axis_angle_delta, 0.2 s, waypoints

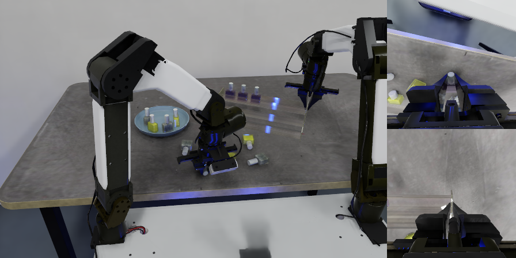R 417 -314 79, 17 -8 -98, -46 -89 0, 4. L 190 68 15, 25 6 -97, -22 98 0, 15. Camera -478 156 581, 84 -7 -53, -9 -100 -1

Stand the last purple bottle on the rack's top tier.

right position: 0.0 0.0 0.0; rotation: -0.45 -0.48 0.75 0.1; gripper: 0.0
left position: 0.2 0.0 0.0; rotation: -0.59 -0.41 0.69 0.4; gripper: 0.5
